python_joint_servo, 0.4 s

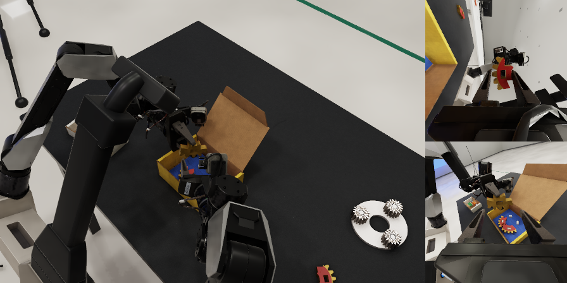R joints 39 78 -16 -67 15 -7, 279 -72 201, 51 84 -16, 81 -54 -25, 75. L joints -34 105 -51 -58 -66 -70, 308 -16 187, -13 -99 10, 7 9 99, 39. Camera -106 -516 964, 45 47 -76, 72 -69 0
right.servo_j([0.688, 1.360, -0.285, -1.176, 0.260, -0.130])
right.gripper.move(0.075)
left.servo_j([-0.599, 1.832, -0.896, -1.014, -1.154, -1.214])
left.gripper.move(0.039)

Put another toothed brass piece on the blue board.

right.servo_j([0.361, 1.204, -0.371, -0.761, 0.502, -0.211])
right.gripper.move(0.065)
left.servo_j([-0.590, 1.755, -0.975, -0.624, -1.033, -0.890])
left.gripper.move(0.014)
